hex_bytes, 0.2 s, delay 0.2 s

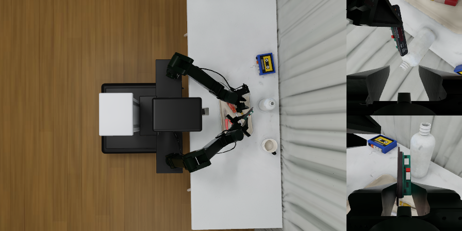R 425 1877 35, 61 47 64, 72 0 -69, 22. L 413 1814 106, 82 53 -24, -15 59 79, 52. Camera 2009, 1 100 2, 100 -1 0

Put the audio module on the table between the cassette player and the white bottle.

81980F8047EF824837EA38077D484D7F182E7C464D
